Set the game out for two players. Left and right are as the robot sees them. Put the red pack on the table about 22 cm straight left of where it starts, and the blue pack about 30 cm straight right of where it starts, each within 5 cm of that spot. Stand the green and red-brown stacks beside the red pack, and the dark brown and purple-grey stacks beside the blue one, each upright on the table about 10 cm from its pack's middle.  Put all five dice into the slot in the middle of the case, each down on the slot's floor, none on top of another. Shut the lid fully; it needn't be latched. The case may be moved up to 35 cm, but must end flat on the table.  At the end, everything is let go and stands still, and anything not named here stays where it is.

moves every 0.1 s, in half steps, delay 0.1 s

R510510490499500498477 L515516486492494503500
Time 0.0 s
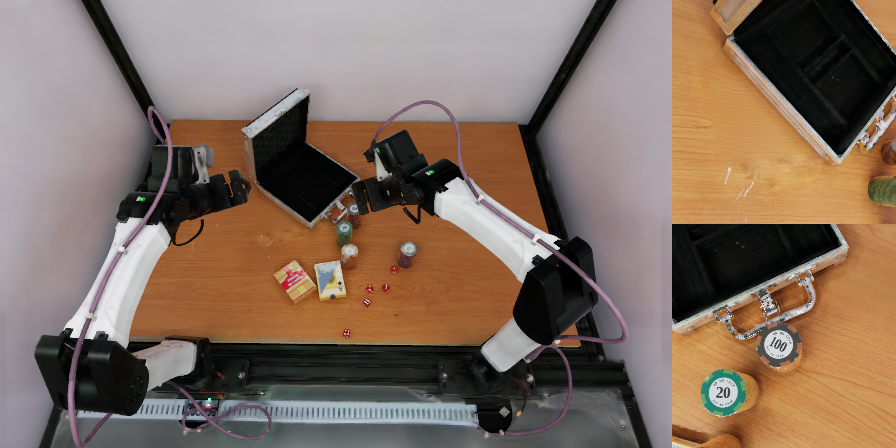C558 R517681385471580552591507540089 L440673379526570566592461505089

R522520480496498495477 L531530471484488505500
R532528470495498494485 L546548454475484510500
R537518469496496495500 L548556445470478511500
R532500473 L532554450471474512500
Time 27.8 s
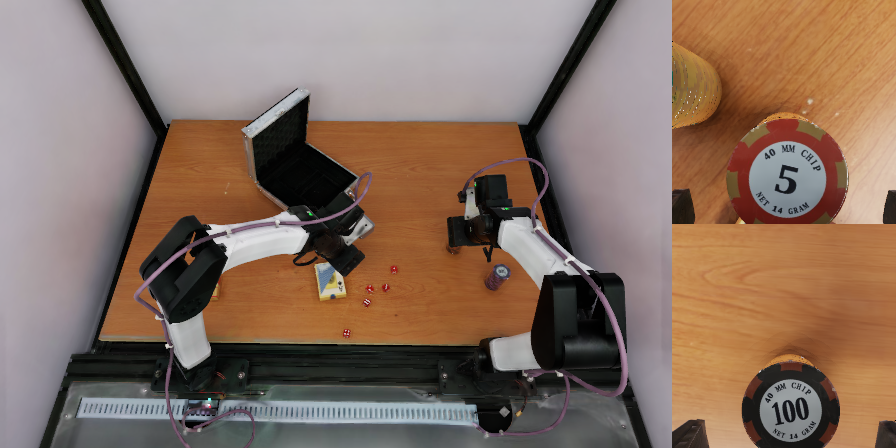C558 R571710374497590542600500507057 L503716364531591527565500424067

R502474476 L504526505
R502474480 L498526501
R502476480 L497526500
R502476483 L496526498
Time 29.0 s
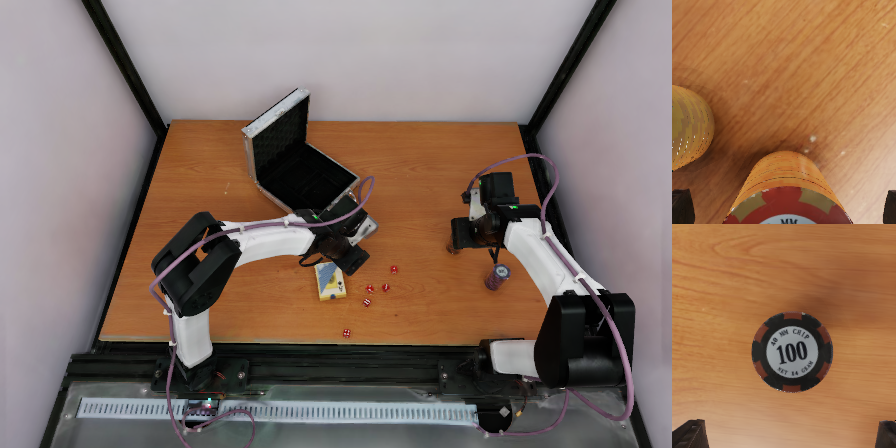C558 R572705370497592540600500507057 L505720366533590528565500424067

R502492499 L492508496
R502492499
R502496499
hold
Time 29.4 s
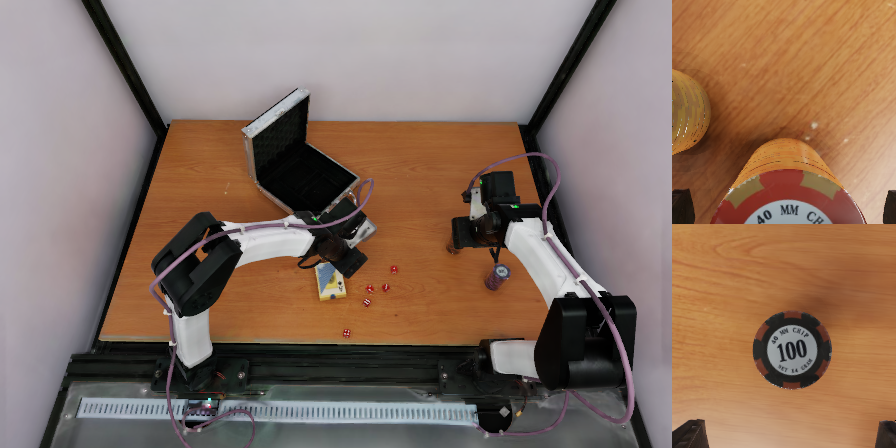C558 R572703370497591540600500507057 L504721365532591527566500424067

hold
hold
hold
R500502500500500500528 L498500501500500500460
R500502500500500500528 L500500500500500500460
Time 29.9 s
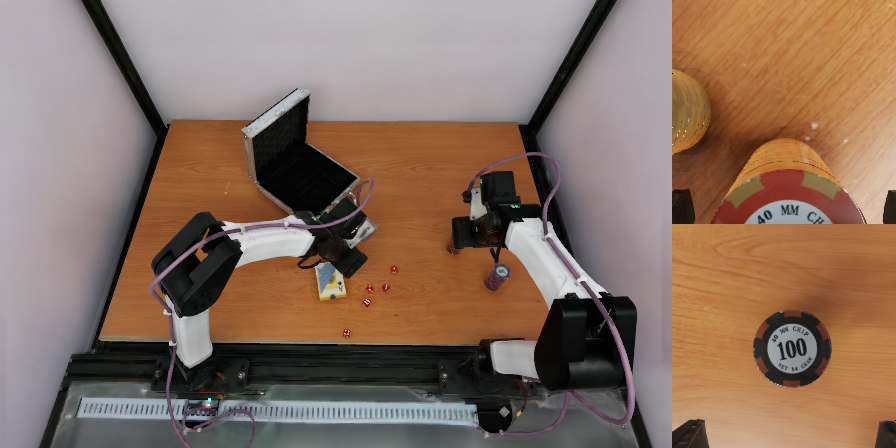C558 R572703370497591540600500507067 L504721365532591527566500425052

R500502500500500500518 L500500500500500500460
L500500500500500500462
L500500500500500500461
L500500500500500500461
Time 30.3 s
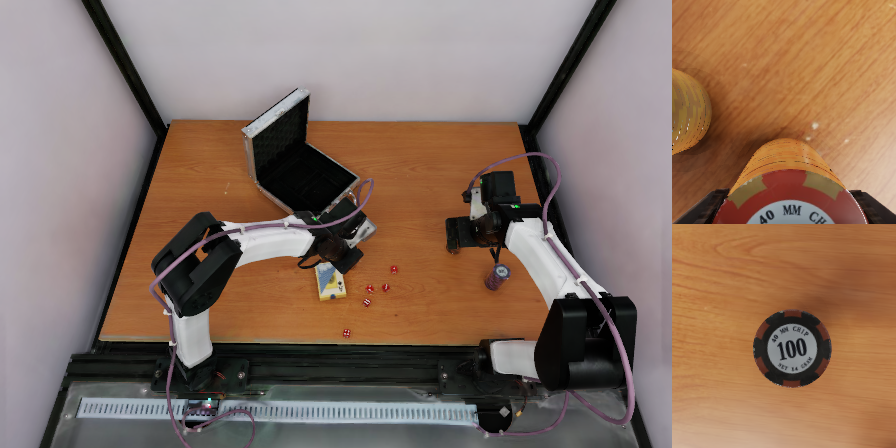C558 R572703370497591540600500507085 L504721365532591527566500425040

R479504493 L506474501
R459504486 L512450503
R436506479500498500500 L501424494500496500490
R421510470 L493400488500492497490
R435516469 L490394487505492494490
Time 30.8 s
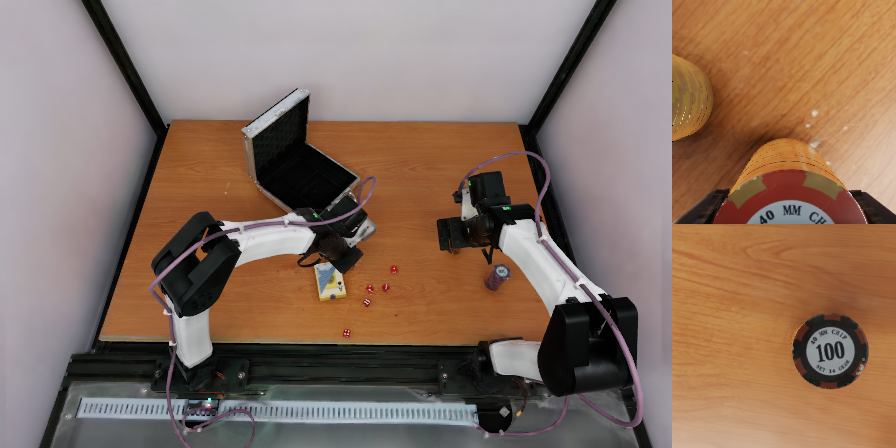C558 R565702369496591542599499512085 L503720364528593525567499425040

R440520468496510501500 L470398475507488492490
R441520470497512500500 L458408469511484491490
R437520468497510500500 L444428460511482491490
R434524468497510500500 L430452453506480495490
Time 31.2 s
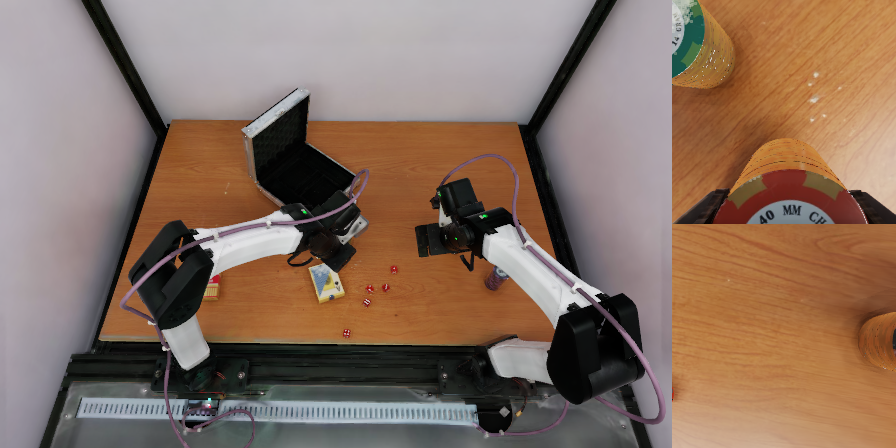C558 R553703366494591542599500515085 L497711360528592527571499430040

R437524468496512498500 L426464456506480495490
R437526471496512498500 L428468462506478495490
R436526474495512496500 L422468472508478494490
R434520478496512498500 L420466481508476494490
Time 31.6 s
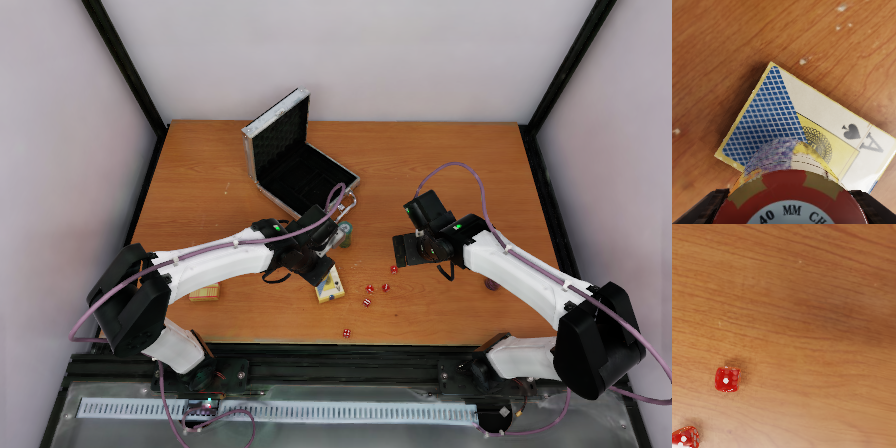C558 R539705360494591540599499517085 L483709350524593528578499437040

R432512482500512500500 L417470488509476495490
R429506484502512499500 L412472498509476495490
R430506481502510499500 L408476503508476497490
R431508483502510499500 L408478506508478497490
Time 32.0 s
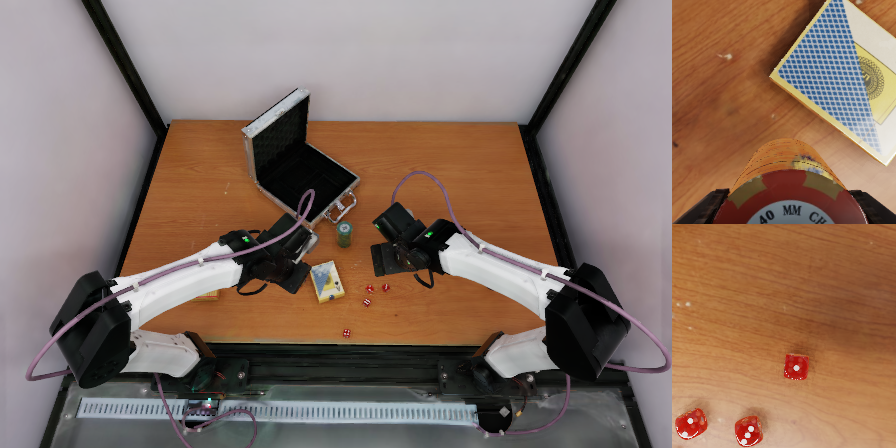C558 R527706356493591540598500518085 L470708348521592532585499447040

R432510482502510499500 L409482510508480497490
R433510479500510497500 L412486510506484498490
R433510479500510497500 L416488512504488499490
R431510480500510497500 L421502513504490499490
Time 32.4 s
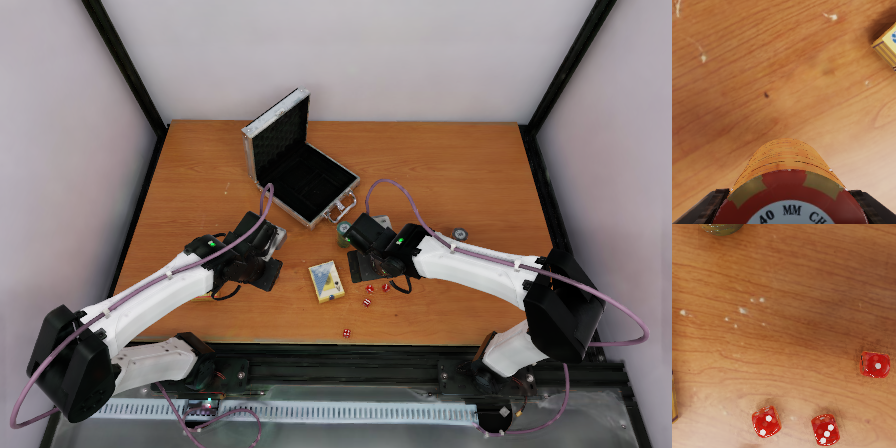C558 R515707352492591540598500519085 L454708350515592536592500461040

R434512478502510496500 L429514512506492498490
R438512479502510496500 L436522509506494498490
R461510485502510496500 L463508514509498495490
R471510489501510494500 L490506520512504493490
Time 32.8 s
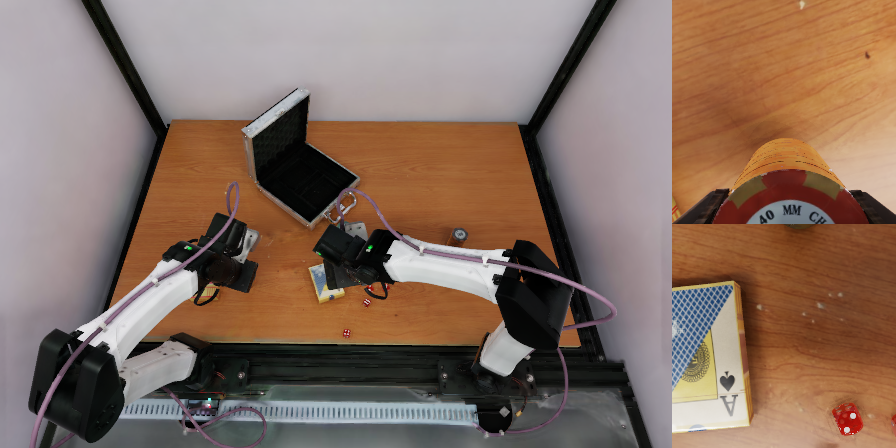C558 R503708349491591540598501520085 L441714349509594534596501471040

R478510492501508494500 L506508524514508492490
R475510491501506494500 L509514521514508492490
R477512487501506494500 L506514521514506495490
R484510489502506493500 L508508524514506495490
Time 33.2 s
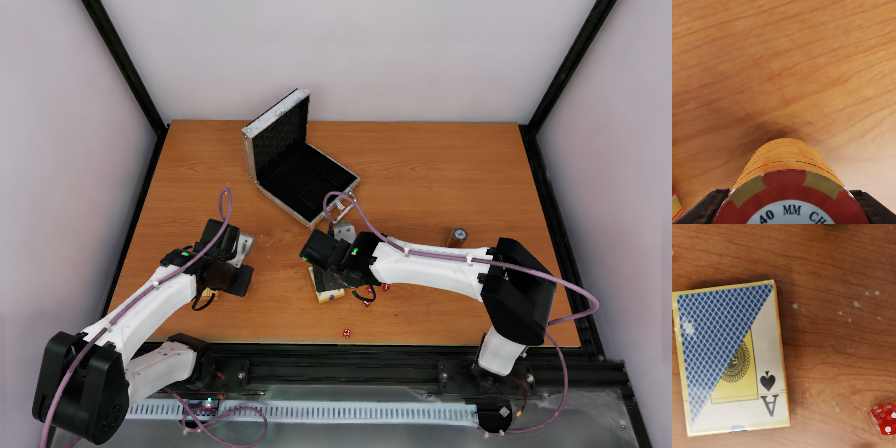C558 R498708348491591540598501519085 L440718348510593535595500470040

R488510494502506493500 L510504525514506495490
R491510495502506493500 L508502527511506494490
R492510496502506493500 L508502524511506494490
R492510493502506493500 L507502522511506494490
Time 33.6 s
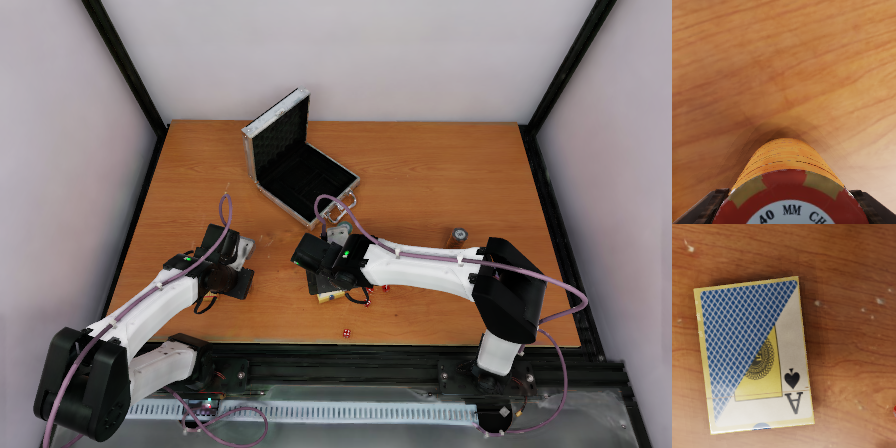C558 R495708347491591540598501519085 L440721349511593536595500470040

R492510493502506493500 L506504518509506495490
R496510495502506493500 L507502512508506497490
R503510498502506493500 L505502506503504498490
R507510499501506494500 L504502502
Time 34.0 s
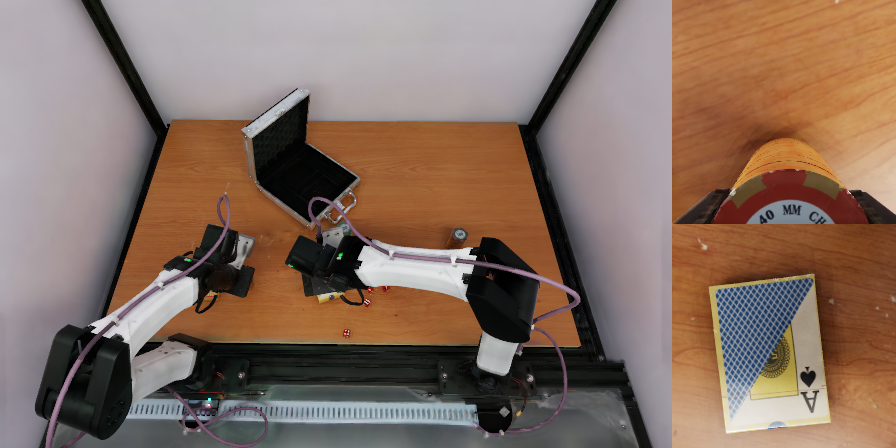C558 R493709346491591540598501519085 L440721351512591539595500470040

R507508499501504494500 L504502502
R507508499501504494500 L504502502
R507508499502504493500
R507508499501504494500
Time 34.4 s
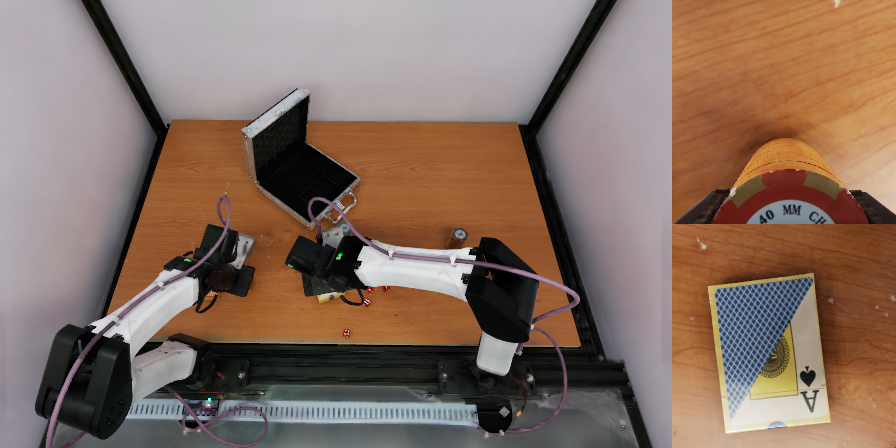C558 R494709346492591540598500518085 L440721351513591540595500469040

R504506499501504494500
hold
hold
hold
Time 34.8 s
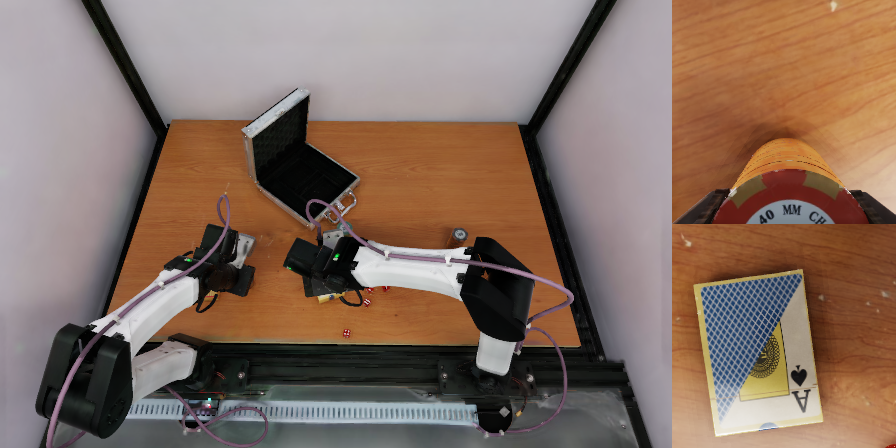C558 R494710346495591540599498517085 L440721352513591540595500468040

hold
hold
hold
L500502497499500498520
L500502497499500498520
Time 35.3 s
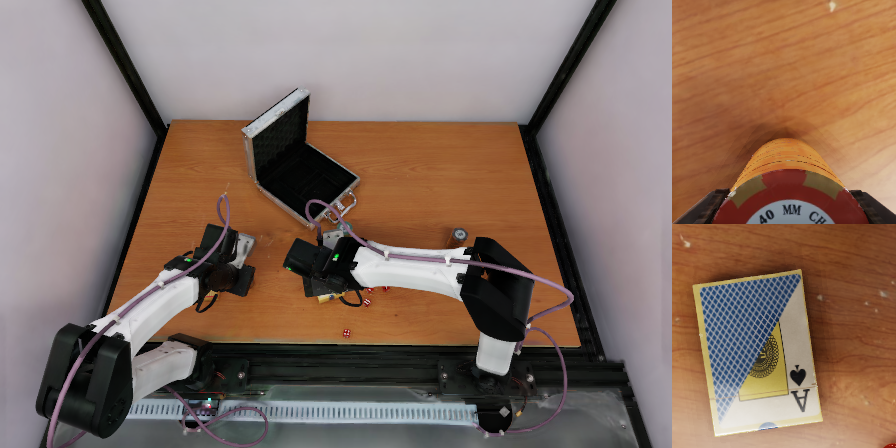C558 R494710346495591540599498516085 L440721352514591540595500468040

L500502497499500498519
hold
L498496501
L498496501
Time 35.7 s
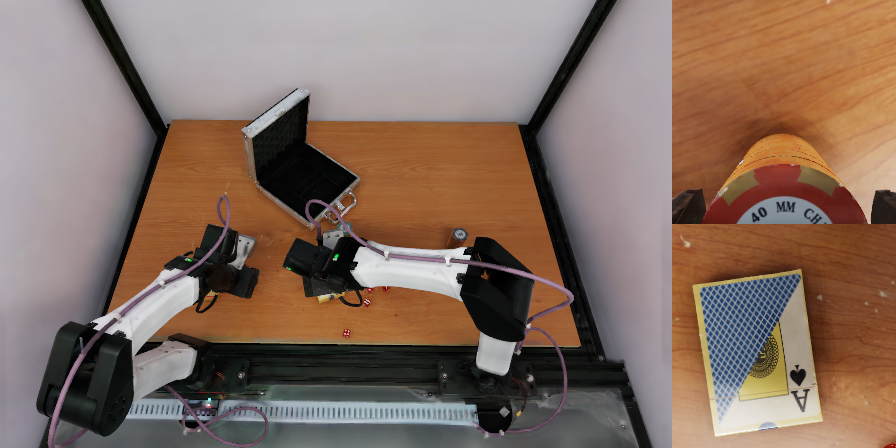C558 R494710346495591540599498516085 L441722351514591539595499468058

L498496501
R489520506501492502500 L499482498
R480540510501486502500 L499468498
R472562516501480502500 L497458492
R472580519500476500500 L495450491
R478576520497478500500 L495442486
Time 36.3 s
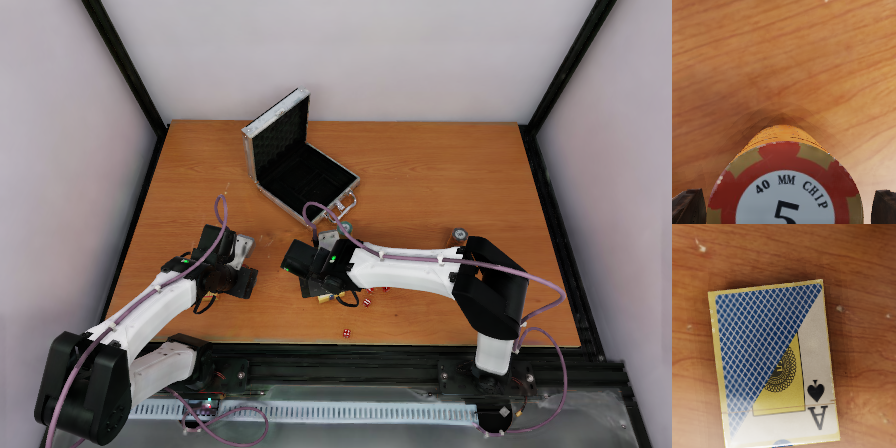C558 R491715348493591541597497522085 L440718350515591540595499468058

R481562518497480502500 L492442481
R484544518498486504500 L493446478
R490532510498488504500 L494462482
R493532508498492504500 L493468485
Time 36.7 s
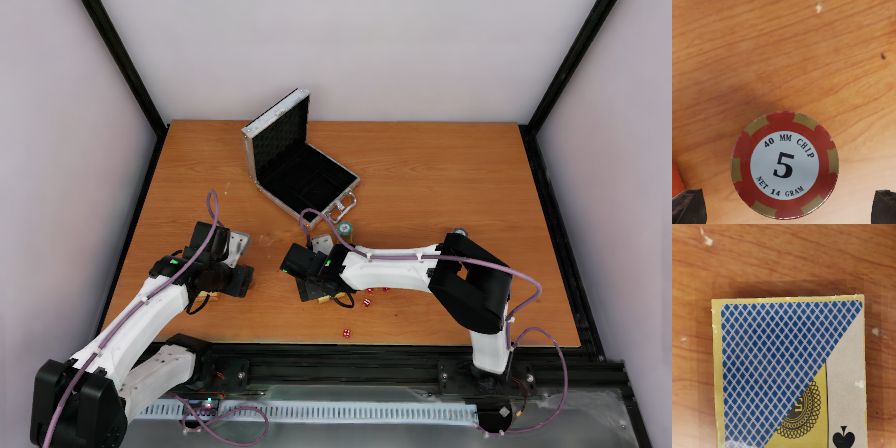C558 R489722350491591541596497528085 L440711348515590541595499468058

R496534505497494502500 L495470486
R501536507496496501500 L494466489
R502536506496496501500 L497464492
R502534506496496501500 L497466492
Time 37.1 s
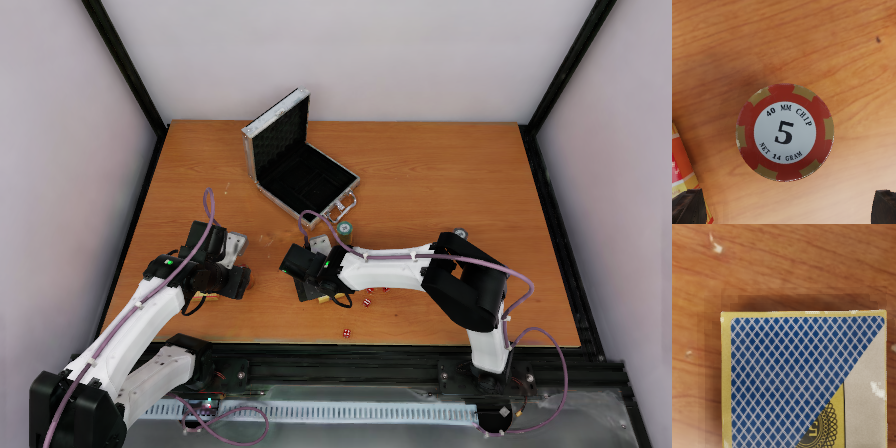C558 R488724351490591541596497529085 L439709346514591539595499468058

R502530506496496501500 L497468492
R502532506496496501500 L498468494
R504528505496496501500 L499472496
R504524502496496501500 L500476500
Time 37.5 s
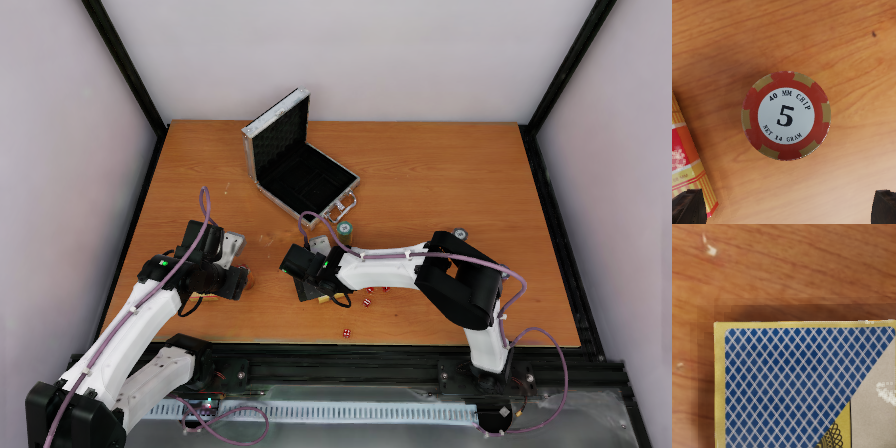C558 R487726352490591541596497529085 L438707344514591539595499468058

R504518499494496502500 L501482502
R506518498494496502500 L501482504
R506518498496496501500 L501482504
R507518499 L501482504
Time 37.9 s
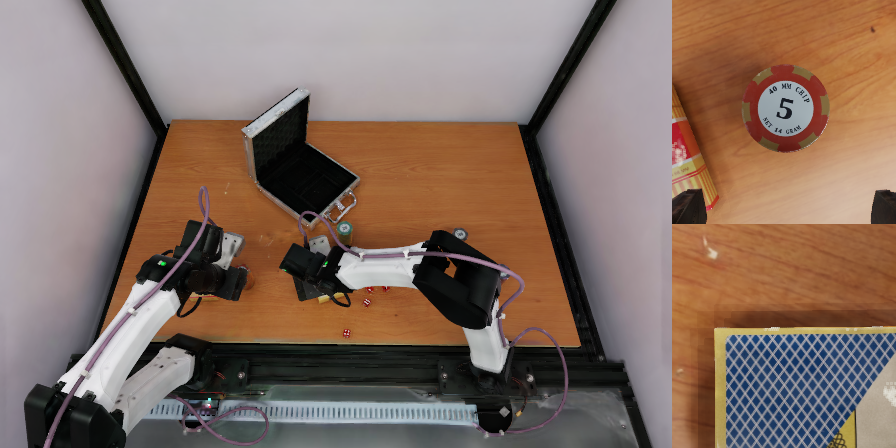C558 R487727352489591541595498530085 L438706344514591539595499468058

R506514498 L501484504
R502508499 L501492502
R499504498
hold
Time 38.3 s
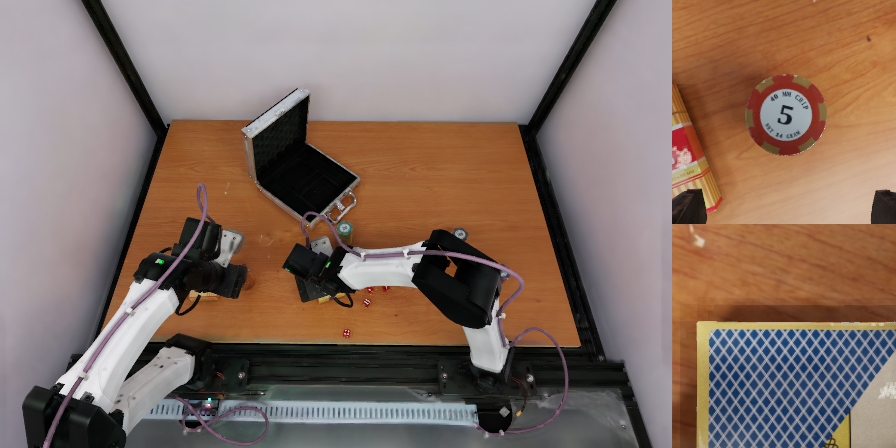C558 R488729352489591539595498531085 L438704344514591539595499468058

hold
hold
hold
hold
R501500502500500500460 L501498502501500502508
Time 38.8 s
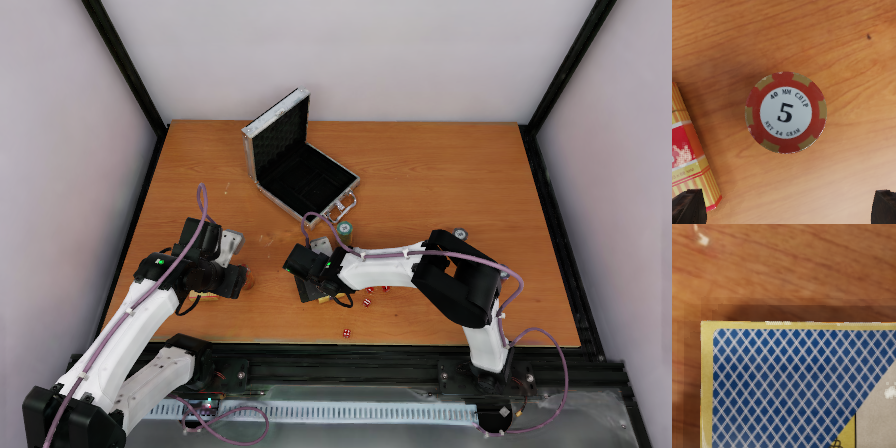C558 R488729352488591539595499531085 L438704344514591539595499468058

R501500502500500500460 L501500502501500502508
R500500500500500500460 L501500502500500500505
R500500500500500500460
R500500500500502500460
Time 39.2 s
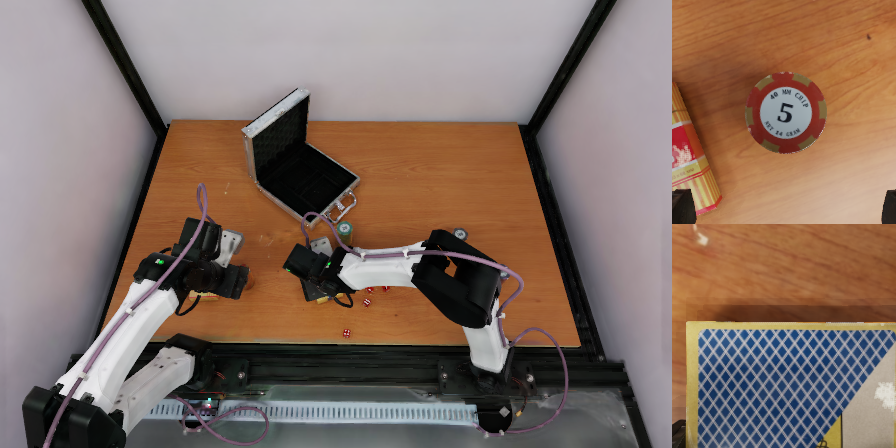C558 R488729352488591539595499531064 L438704344514591539595499468066

R500500500500502500460
R513476500 L516500511500504500500
R523454500 L530500519500506500500
R544434501 L544500527501508502500
R564414501500504500490 L547498534503508500500
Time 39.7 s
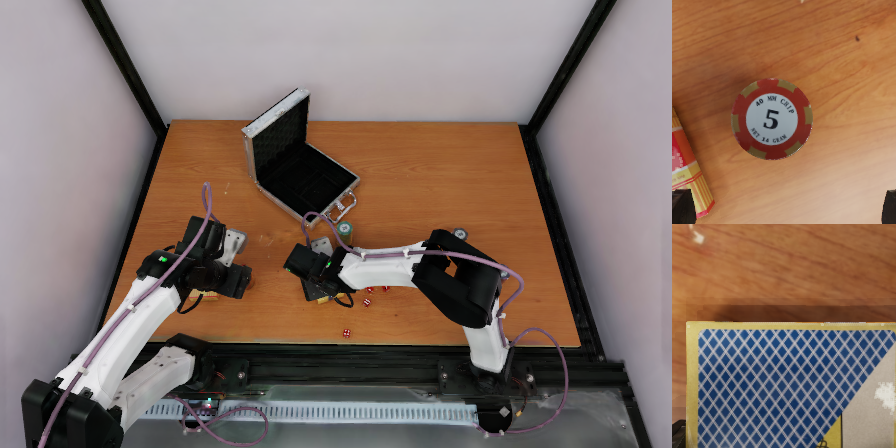C558 R489729352489592539595498531064 L441705345516591538594499465066

R565404502 L543496535506504501500
R571412503504506505490 L546494540506504501500
R581434500502506503490 L550496542506504501500
R592454497500508500490 L554498544504506499500
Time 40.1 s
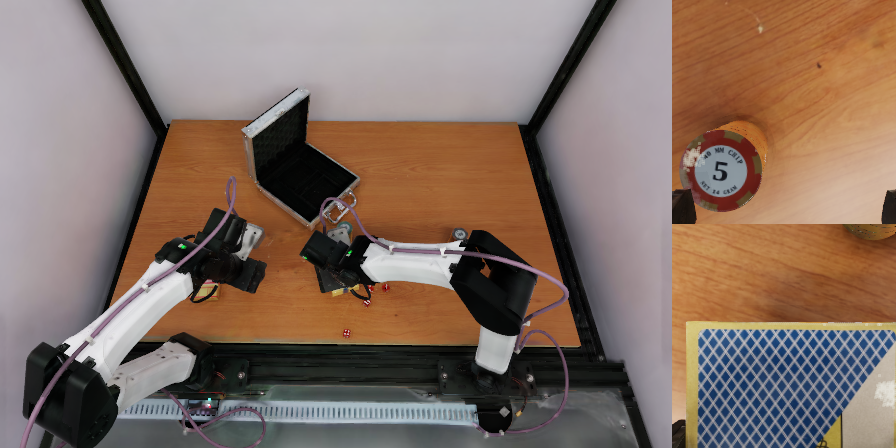C558 R499718353490591539596499528064 L448705349517592536591499459066

R596464499500508500490 L554498544506506498500
R591468500501506502490 L556496545506506498500
R590470501502506503490 L557496544507508499500
R590474501504506505490 L560496545506508501500
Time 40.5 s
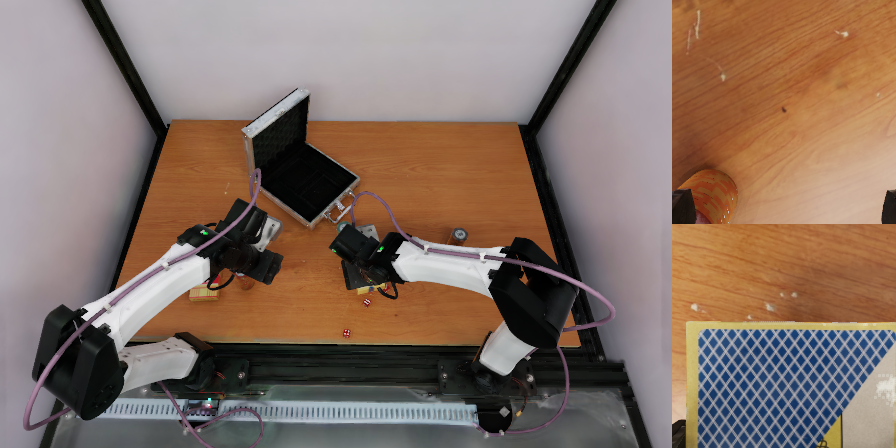C558 R515716353494592538598497522064 L457705354520592534589498454066

R588476502505506504490 L559498543506508501500
R585478502505504504490 L558498541504508499500
R584478503505504504490 L556500540504508499500
R584480503504504505490 L556500540504508499500
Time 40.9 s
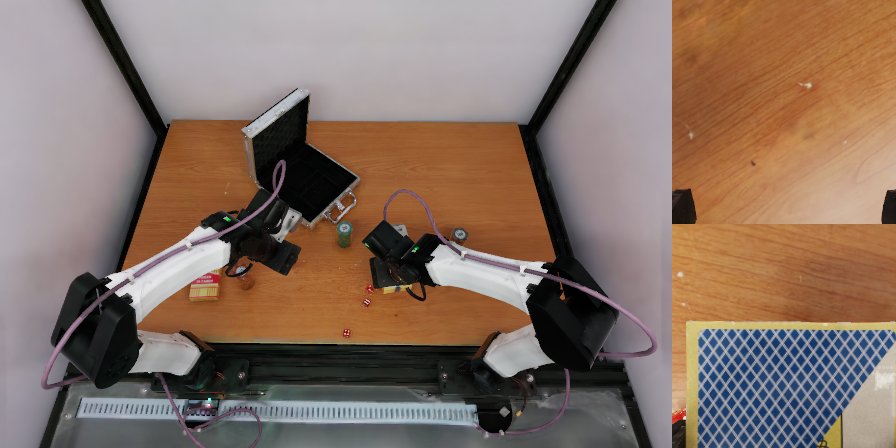C558 R532715353496592539599498515064 L467705360522592534586499448066

R584482503502504503490 L559500540504508499500
R584486501502502503490 L561500539504510499500
R584490501503500500490 L561500539504510499500
R583494499503500500490 L559502537503510500500
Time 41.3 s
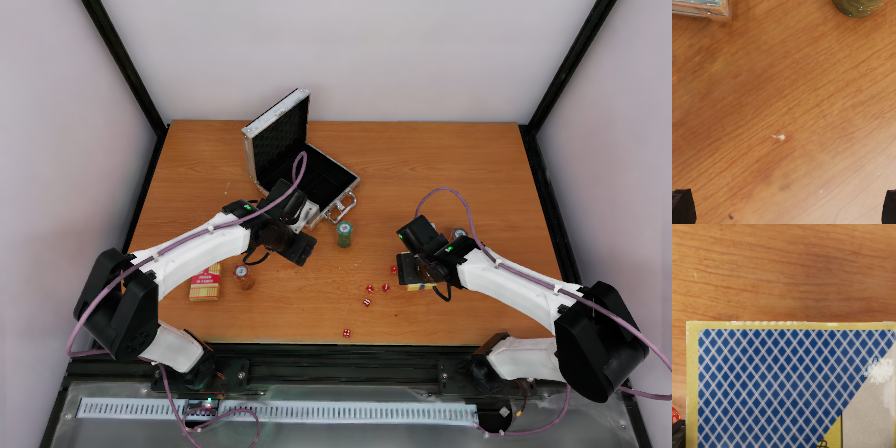C558 R547714354498592540600499508064 L476705366524591533583499444066

R578506500503500500490 L560502535503512500500
R574518501502500503490 L560504535503512500500
R564524501502498503490 L556504530503514500500
R537512509506494505490 L541504524503512500500
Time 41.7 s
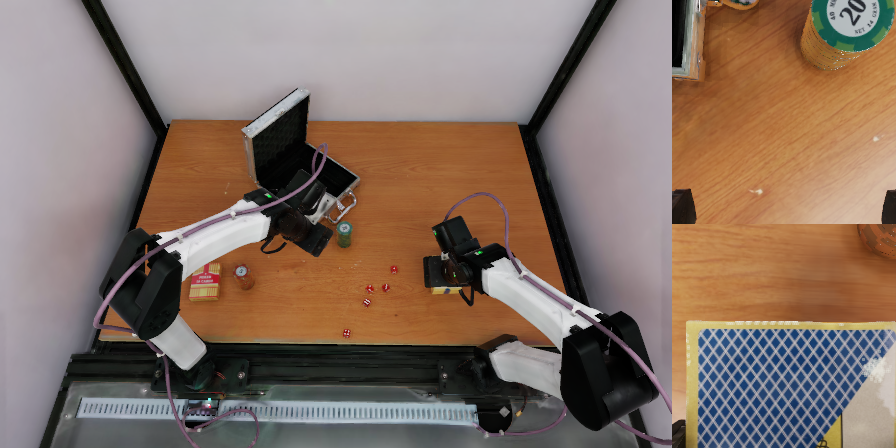C558 R562719351502593536600498502064 L485705371525591532580499441066

R515510519511490504490 L535504519501510502500
R501512524515490506490 L531502514501510502500
R500516523514492505490 L533504513501510502500
R502516522514494505490 L526508508500510503500
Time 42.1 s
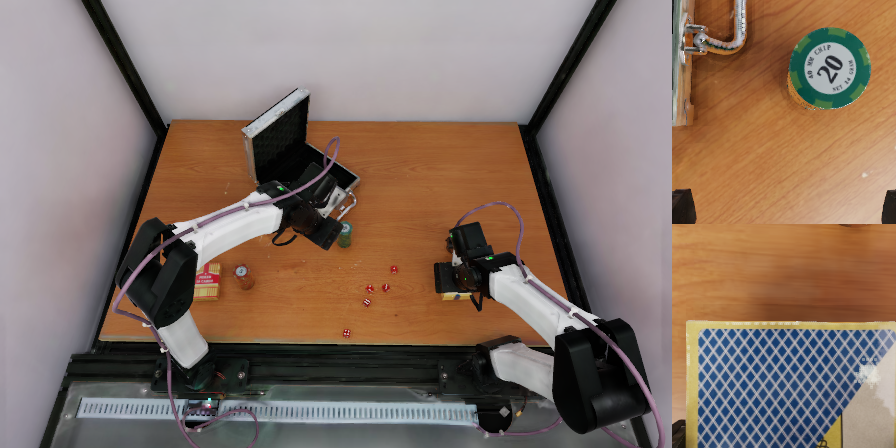C558 R566724350501593536600498503064 L490704375527590533579499438066

R500510526512496503490 L521510504500510503500
R498506527514496505490 L515508503498508501500
R498502527511496504490 L516508501498508501500
R498502524511496504490 L516508501498508501500
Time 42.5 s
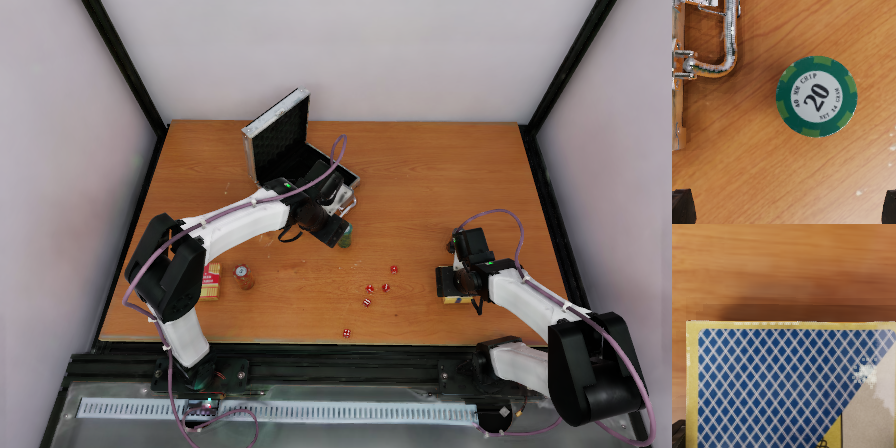C558 R567728351500593536600498504064 L492704376527590533577500437066

R497502522511496504490 L517508502497508502500
R497502522511496504490 L517508499497508502500
R496498521511498504490 L513508497497508502500
R495496516508498504490 L507510492497506502500
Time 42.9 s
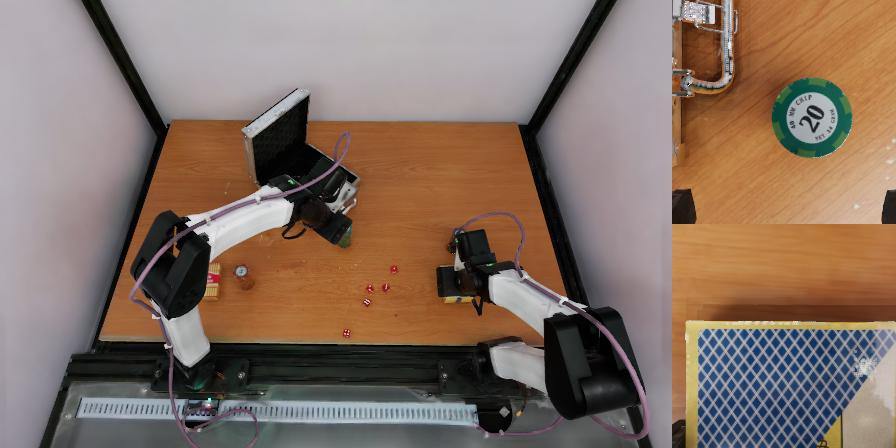C558 R568729352500593538600499504064 L494704378528590533577500436066

R493496511505498504490 L504510489497506502500
R493496508505498504490 L503510490497506502500
R493496508 L503510490497506502500
R495496506 L502510493
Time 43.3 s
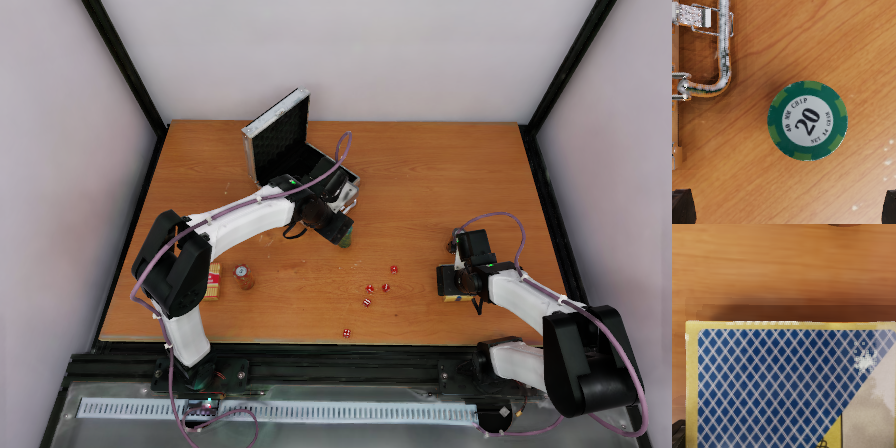C558 R568729353499592539600499504064 L495704377528590533576500435066

R495496506 L501510494
R496496505 L499506496
R496496505
R498496504
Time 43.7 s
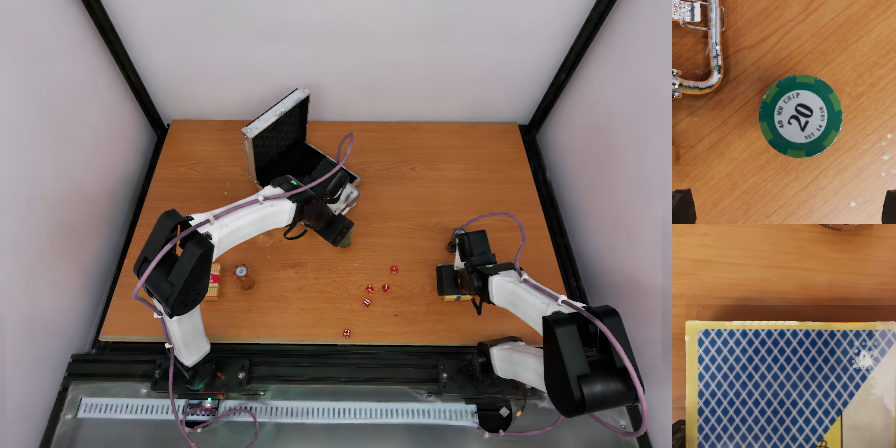C558 R567729353499592540600499505064 L495705377528591531575500434066

R498496504
R500496503
R500496503
R501496504
R501496504
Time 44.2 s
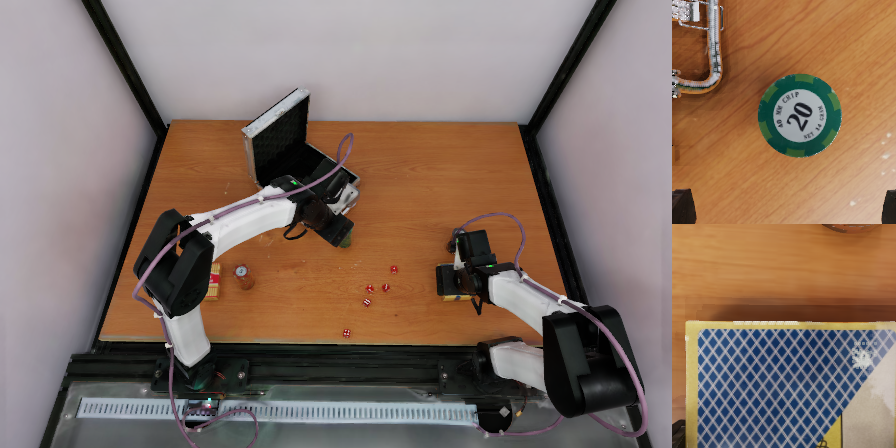C558 R567729353498592540600500505064 L495705377528591531575500434066

R501496504
R500496503
R500496503
hold
hold
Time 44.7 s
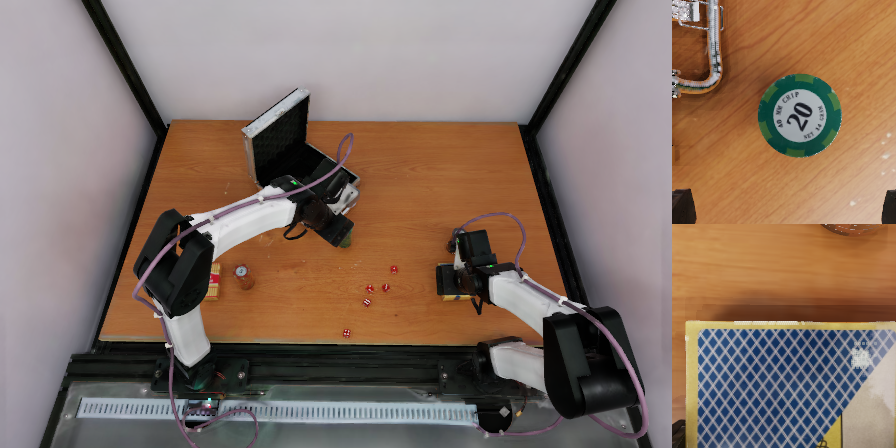C558 R567729353498591541600500505064 L495705377528591531575500434066

hold
hold
R501500502499500498521
R501500502499500498521
R501500502499500498519
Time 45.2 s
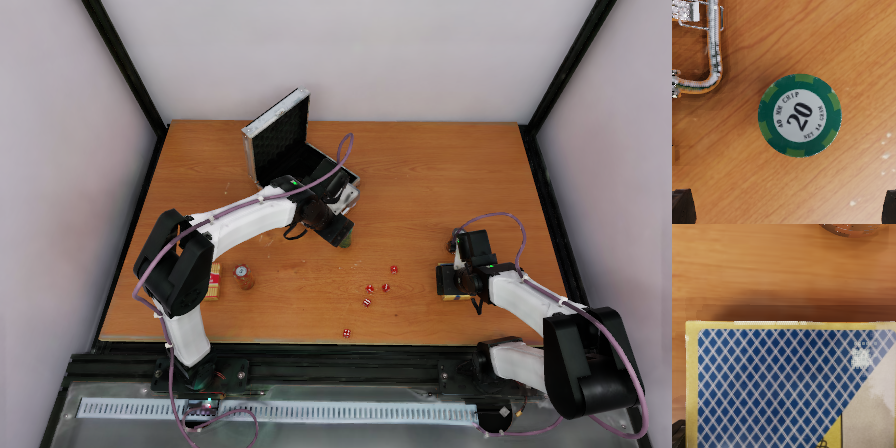C558 R567729353498591541600500505074 L495705377528591531575500434066

hold
hold
hold
hold
R502482496 L512518506
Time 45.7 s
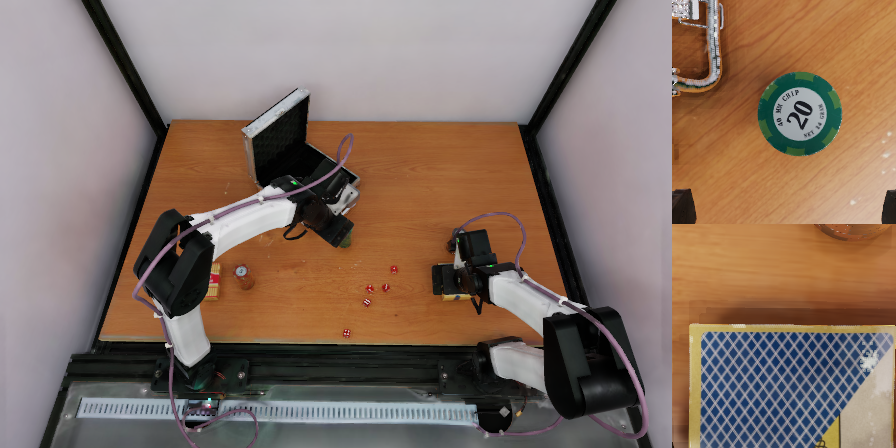C558 R567729354498591541600500505083 L495705376528591531575500434066

R502466493 L521538511
R502448480 L529558518
R504444469 L530570522
R505458458494500499500 L523562523
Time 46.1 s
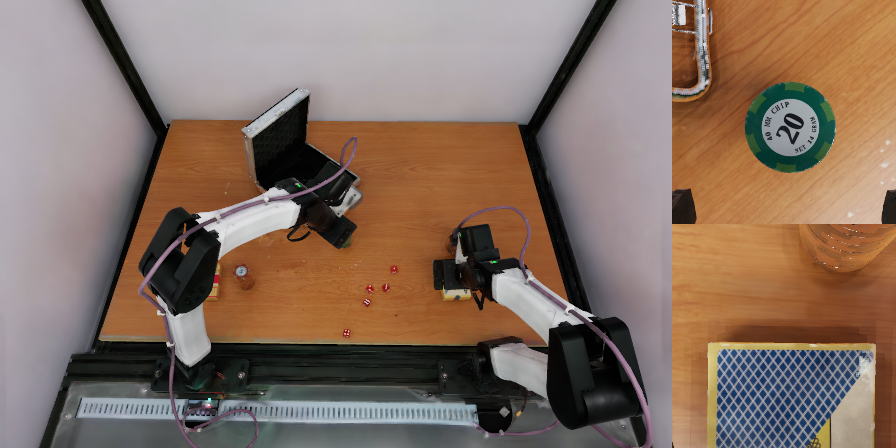C558 R567721355497589545600500505083 L497711377527592530574500433066

R506472452489500499500 L520546522
R504484454486500498500 L517532522505496496500
R504486459488500497500 L516528521503496498500
R501486466492500499500 L512530516
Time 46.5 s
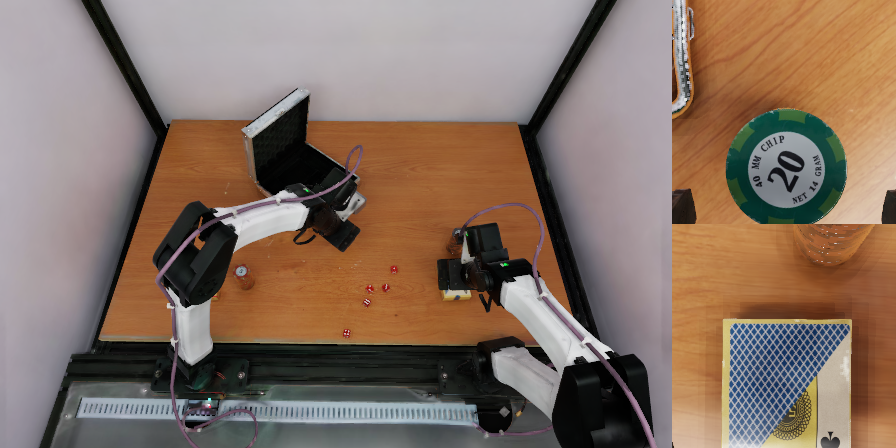C558 R568716352498590544600500505083 L499716379528591530574500433066

R501488469492500499500 L511528514
R501488472493502501500 L511524514
R500488474493502501500 L511522514
R499488476493502501500 L511522514
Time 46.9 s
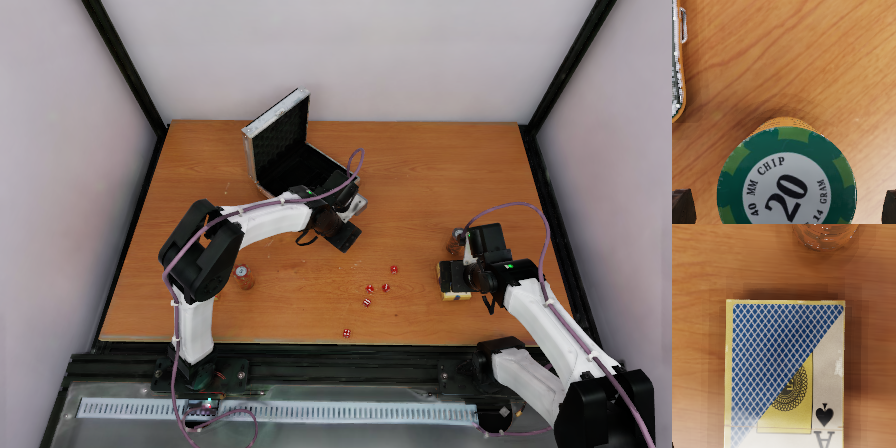C558 R568713349498590543600499505083 L500718380527591530574500433066

R500490477493502501500 L511520514
R500496480494502499500 L510516513
R499500483 L509512511
R499502486 L509510511
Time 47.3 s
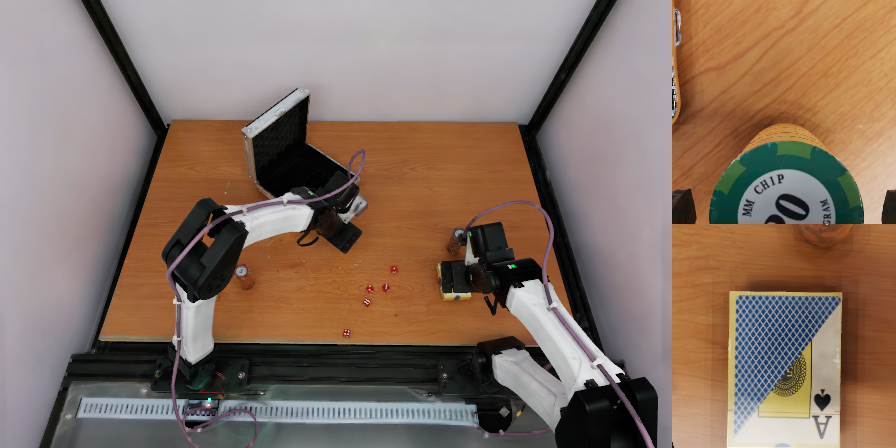C558 R568711348498590543600499506083 L500720380527592530574500433066

R500504487 L506510511
R499502488 L506508511
R499502488 L505502509
R500502490 L503496508
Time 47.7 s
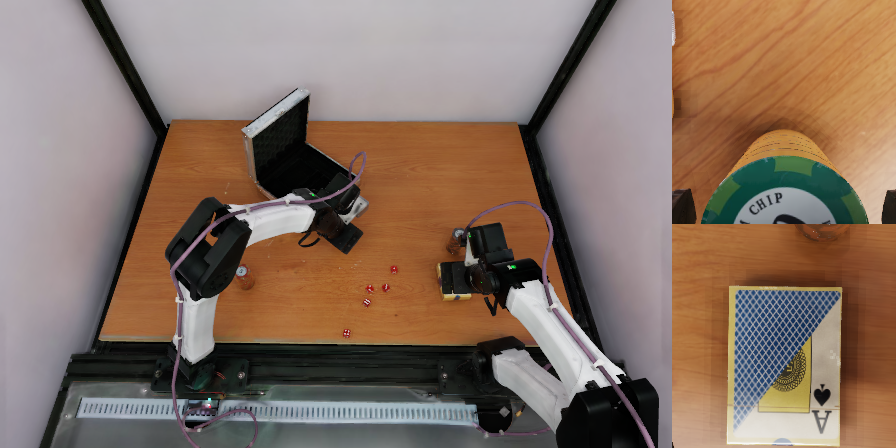C558 R568711348499591542600499506083 L501722380527592530575499433066

R499502493 L505492506
L504492505
L504492505
L501496504
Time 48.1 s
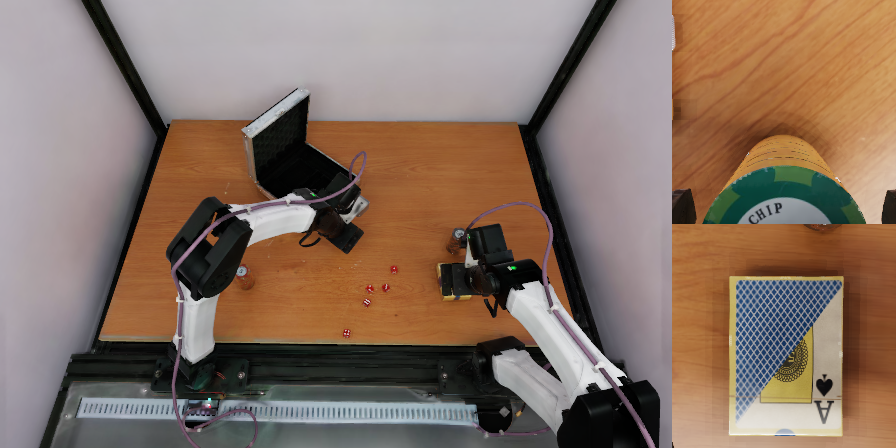C558 R568711346499591541600499504083 L501721381528591530575499434066

hold
hold
hold
hold
R500500500500498500460 L499500498500500500460
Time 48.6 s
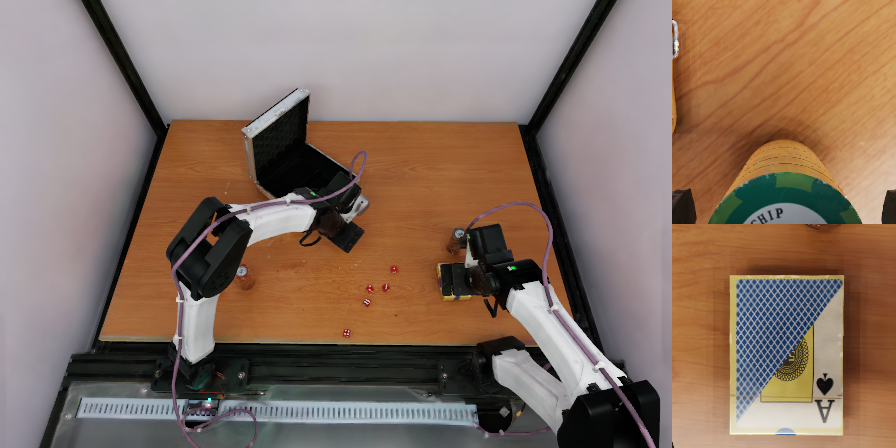C558 R568712346499591541600499504083 L501721381528591531575499434066

R500500500500498500460 L499500498500500500460
R500500500500498500472 L499500498500500500460
L499500498500500500461
L499500498500500500461
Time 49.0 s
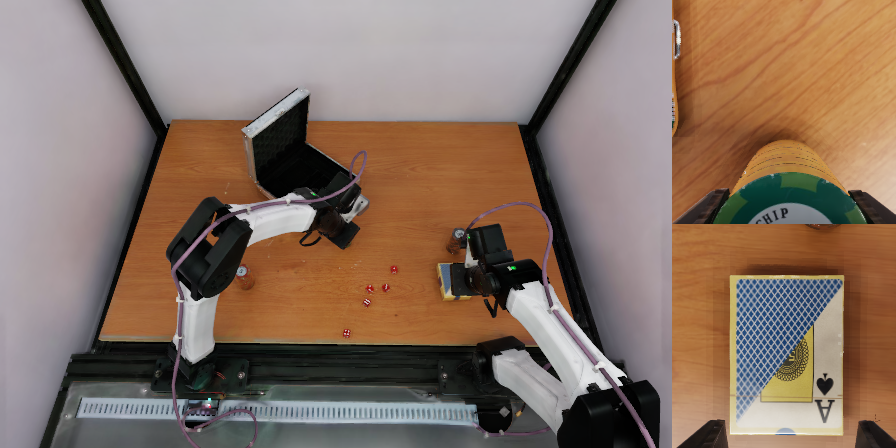C558 R568712346499591541600499504042 L501721381528591531575500434040

L499500498500500500461
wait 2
R483508508501494502500 L489476496
R466516519501490502500 L477450493
R446518529502486503500 L459428489500498500490
R434514539505486504500 L445404487499494498490
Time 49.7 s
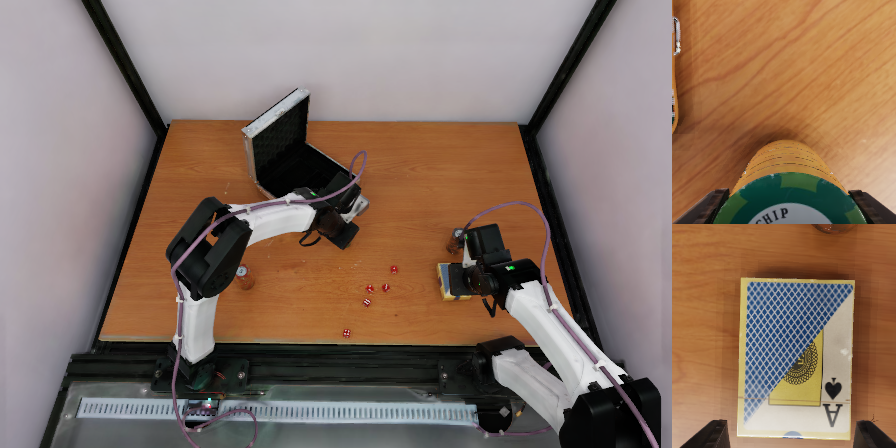C558 R565712347497591541600499509042 L500721380526592530575500434040

R430508544506488505500 L441384493504492495490
R449498542509496505500 L452402500506492495490
R446484552515496506500 L439420499506486495490
R440484557515496506500 L429438497505480496490
